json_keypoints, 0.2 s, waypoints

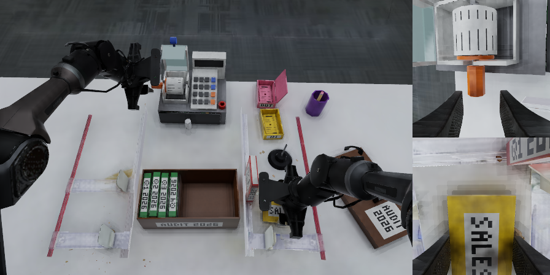R 236 -220 19, 0 11 -99, 100 -8 0, 53. L 548 112 123, 47 -28 -84, -87 3 -50, 32. Camera 13 -38 692, 54 0 -84, 0 -100 0
{"right": {"points": [235.6, -232.5, 138.4, 200.0, -216.7, 19.2, 272.3, -222.9, 18.9]}, "left": {"points": [491.2, 145.7, 223.2, 525.2, 113.2, 109.8, 570.3, 111.5, 135.7]}}

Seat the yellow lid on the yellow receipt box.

{"right": {"points": [235.7, -232.4, 167.4, 204.6, -217.1, 48.2, 267.7, -222.4, 47.9]}, "left": {"points": [491.1, 145.7, 223.2, 525.2, 113.3, 109.8, 570.3, 111.6, 135.8]}}
